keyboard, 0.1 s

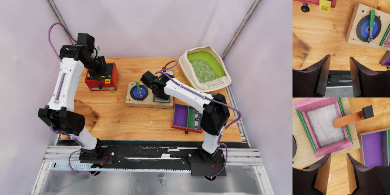R 94 711 429, 31 79 53, 92 -11 -37, 28. L -235 582 466, 11 90 43, 97 -20 17, 39. Camera 854, -1 86 50, 100 2 0

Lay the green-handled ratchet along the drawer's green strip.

R> a12 w5 q3 x1
